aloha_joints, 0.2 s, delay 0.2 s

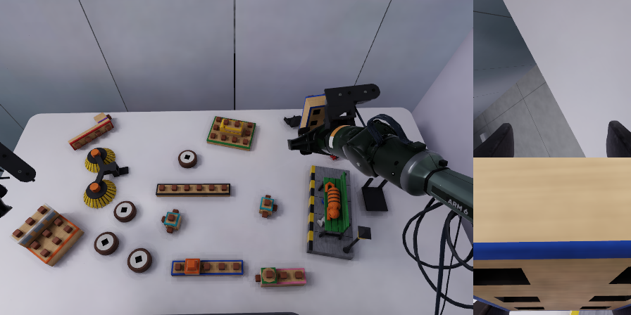R joints 17 89 -52 -26 17 29, 401 -217 186, 67 7 -74, 15 -99 3, 63. L joints 26 72 -42 13 24 52, 299 459 192, 54 34 -77, -44 -67 -60, 59. Camera 2 -33 704, 55 -1 -83, -2 -100 0
[0.456, 1.260, -0.736, 0.226, 0.420, 0.908, 0.59, 0.290, 1.549, -0.913, -0.455, 0.293, 0.509, 0.63]

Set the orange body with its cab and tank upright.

[0.354, 1.218, -0.684, 0.413, 0.212, 0.719, 0.59, 0.299, 1.513, -0.840, -0.620, 0.116, 0.453, 0.23]
